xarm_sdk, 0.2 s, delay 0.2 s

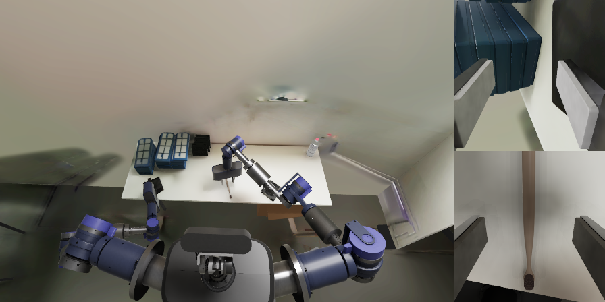R 489 4 50, -1 0 -100, 26 -97 0, 56. L 466 443 52, 87 32 -38, -35 -13 -93, 41. Camera -150 -33 1322, 56 3 -83, 4 -100 -1
right.set_servo_cartesian([489.3, 4.4, 49.9, 180.0, 0.4, 14.9])
right.set_gripper_position(528)
left.set_servo_cartesian([466.2, 443.3, 52.3, -112.0, -0.2, -69.9])
left.set_gripper_position(383)

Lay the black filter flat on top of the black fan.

right.set_servo_cartesian([488.4, 4.4, 37.0, 179.7, 0.3, 15.1])
right.set_gripper_position(425)
left.set_servo_cartesian([465.0, 441.2, 44.1, -112.1, -0.1, -69.7])
left.set_gripper_position(380)
